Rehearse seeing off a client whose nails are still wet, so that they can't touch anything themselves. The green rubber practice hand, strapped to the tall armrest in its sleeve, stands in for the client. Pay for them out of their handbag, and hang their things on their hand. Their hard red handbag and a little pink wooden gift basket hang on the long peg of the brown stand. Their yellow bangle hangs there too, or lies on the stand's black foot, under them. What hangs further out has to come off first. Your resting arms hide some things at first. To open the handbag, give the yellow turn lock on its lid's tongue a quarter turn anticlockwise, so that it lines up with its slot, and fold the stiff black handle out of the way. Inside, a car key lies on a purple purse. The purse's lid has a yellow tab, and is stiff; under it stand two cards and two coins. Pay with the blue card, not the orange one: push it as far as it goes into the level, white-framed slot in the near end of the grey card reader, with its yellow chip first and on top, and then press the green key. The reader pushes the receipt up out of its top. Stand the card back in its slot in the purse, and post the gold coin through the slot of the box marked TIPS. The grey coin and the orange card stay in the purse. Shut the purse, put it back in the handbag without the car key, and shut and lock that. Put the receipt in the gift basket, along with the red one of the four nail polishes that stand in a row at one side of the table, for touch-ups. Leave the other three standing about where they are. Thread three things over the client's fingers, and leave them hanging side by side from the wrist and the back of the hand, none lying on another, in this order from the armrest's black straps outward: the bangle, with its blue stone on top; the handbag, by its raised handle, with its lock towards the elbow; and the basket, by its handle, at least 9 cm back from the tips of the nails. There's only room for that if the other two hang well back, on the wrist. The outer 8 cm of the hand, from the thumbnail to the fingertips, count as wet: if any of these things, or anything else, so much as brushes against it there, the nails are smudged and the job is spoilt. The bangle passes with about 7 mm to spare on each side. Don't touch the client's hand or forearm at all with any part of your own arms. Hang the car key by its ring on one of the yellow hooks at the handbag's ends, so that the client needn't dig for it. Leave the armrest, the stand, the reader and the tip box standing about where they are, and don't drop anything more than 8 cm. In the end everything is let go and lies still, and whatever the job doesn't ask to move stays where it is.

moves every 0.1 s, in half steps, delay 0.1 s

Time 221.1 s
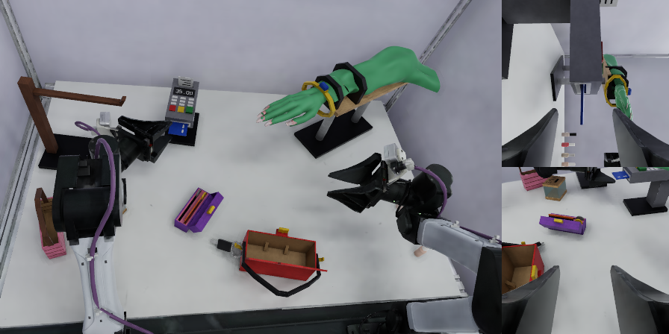C553 R580665364402499518518499598050 L482682407544502590501400502055

hold
hold
hold
hold
L500500500500500500460
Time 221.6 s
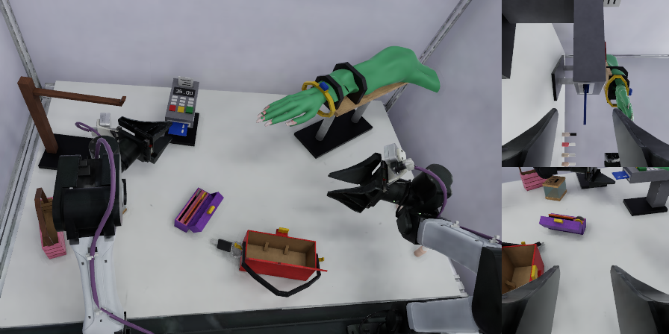C553 R580665364402499518518499598050 L482683407544503590501400503055

L500500500500500500460
L500500500500500500460
L500500500500500500483
L500500490500500500489
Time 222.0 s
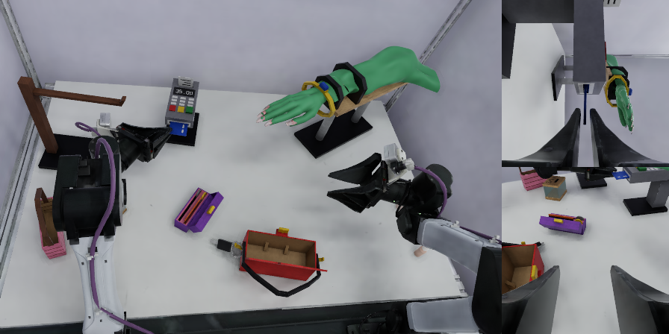C553 R580665364402499518518499598050 L482683407544503590501400503007

L501502480
L501502472
L500502464
L500502460
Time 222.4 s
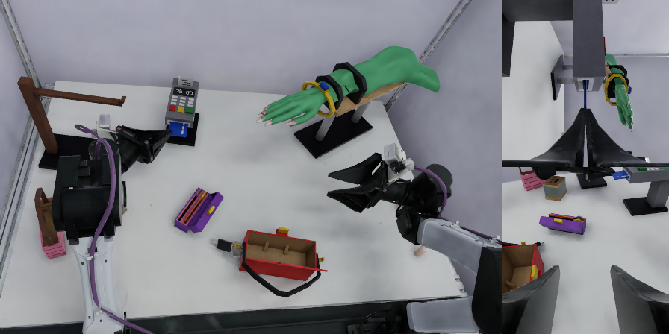C553 R580665364402499518518499598050 L482683405544501590500400501002

L500502458
L500502468
L501500470
L501502472
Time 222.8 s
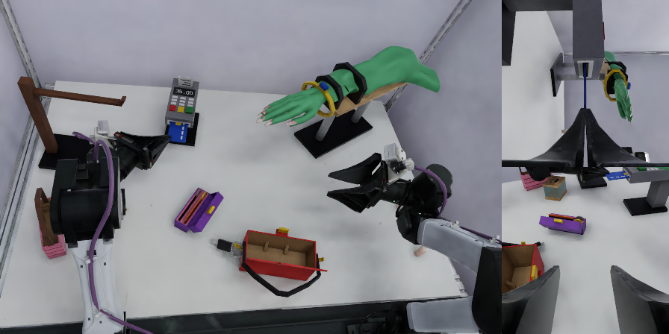C553 R580665364402499518518499598050 L482683401543501590500400501002

L500502468
L500500468
L500502468
L501502470
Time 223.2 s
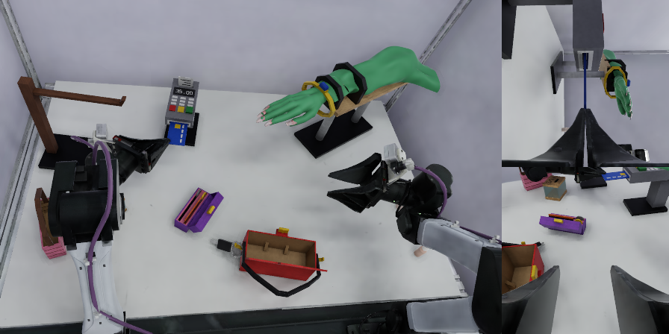C553 R580665364402499518518499598050 L482683398543501590500400501002

L501500474
L499490482
L498480490
L498476492504500504498
